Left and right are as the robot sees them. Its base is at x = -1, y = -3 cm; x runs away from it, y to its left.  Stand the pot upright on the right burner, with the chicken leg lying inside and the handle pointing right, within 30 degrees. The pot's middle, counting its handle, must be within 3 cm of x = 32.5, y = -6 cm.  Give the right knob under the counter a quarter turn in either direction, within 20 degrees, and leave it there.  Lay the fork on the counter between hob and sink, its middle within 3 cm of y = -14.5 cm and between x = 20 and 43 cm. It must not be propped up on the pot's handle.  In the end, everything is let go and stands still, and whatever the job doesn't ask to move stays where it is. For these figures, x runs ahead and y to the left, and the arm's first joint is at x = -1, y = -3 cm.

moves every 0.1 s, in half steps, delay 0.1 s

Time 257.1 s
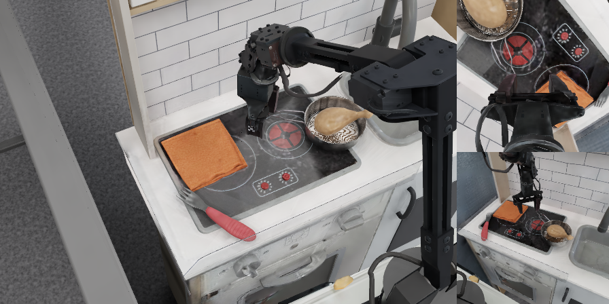C555 R520681394503600497470498405050

R539506518500478500500
R531506514500482500500
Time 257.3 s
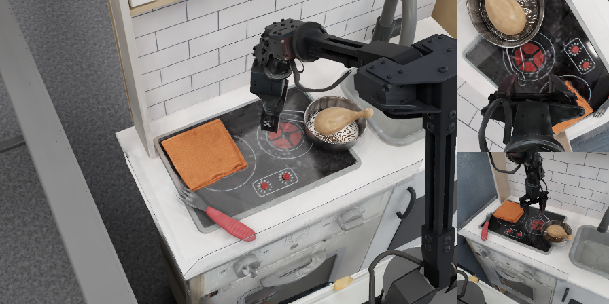C555 R524682396503600497479498402050

R516504508500490500500
R512506506500492500495
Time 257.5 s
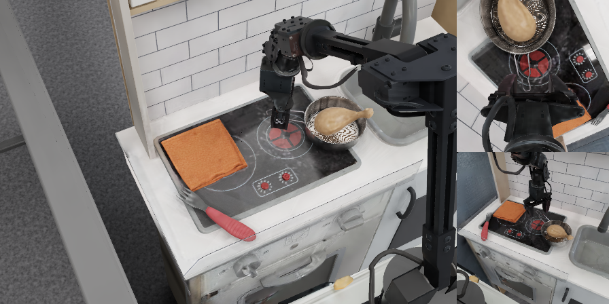C555 R526682397503600498483498401050

R512508506500490500495
R512508506500490500500
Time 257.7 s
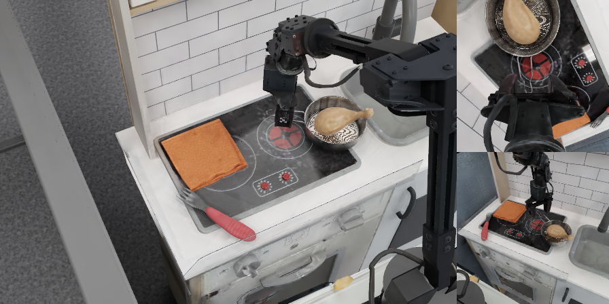C555 R527682398503600498487499401046

R512506506501490502500
R511510504500490500500
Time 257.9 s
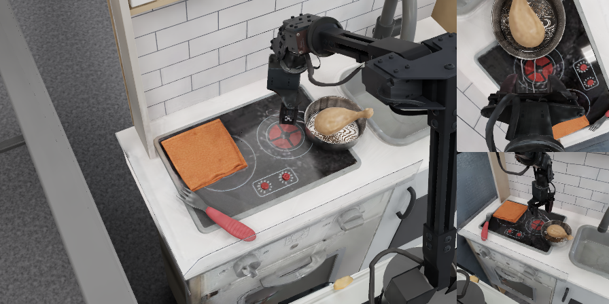C555 R528682399503600499491499400045

R512510506500492500500
R509508506500492500500
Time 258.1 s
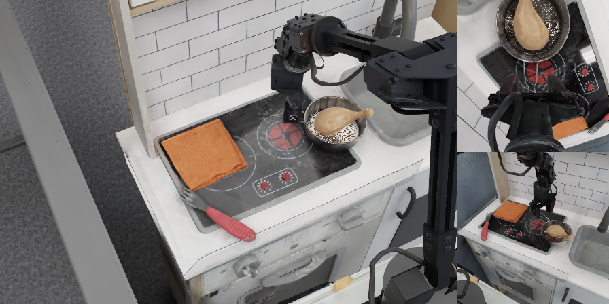C555 R529682399502600500495500400045

R506508501
R500506500
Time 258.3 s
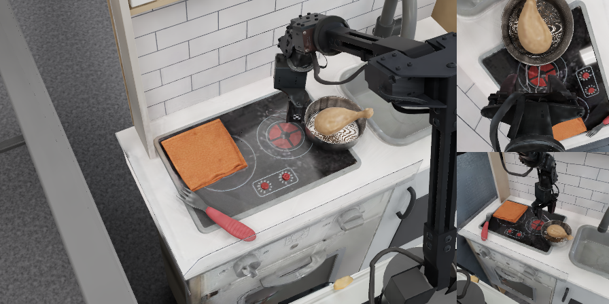C555 R530682400502600500496500400045

R498506497
R498506497
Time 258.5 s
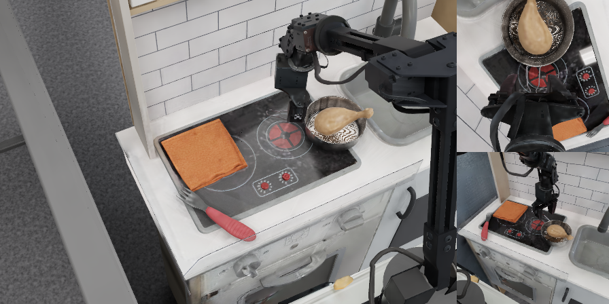C555 R530682400502600500496500400045

R496506498
R496506498
R499506498
R499504498
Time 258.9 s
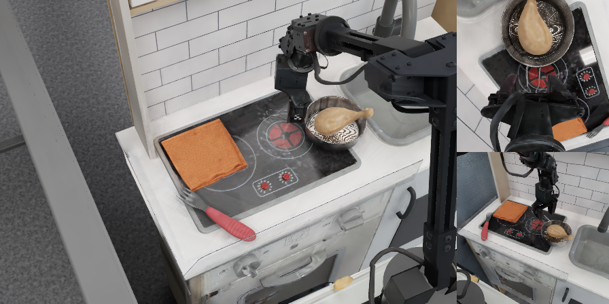C555 R530683400503600499496499400045

hold
hold
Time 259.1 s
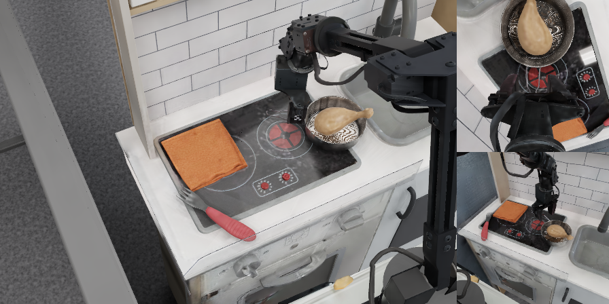C555 R530683400503600499496499400045

hold
R493518498
R488538494
R492538493
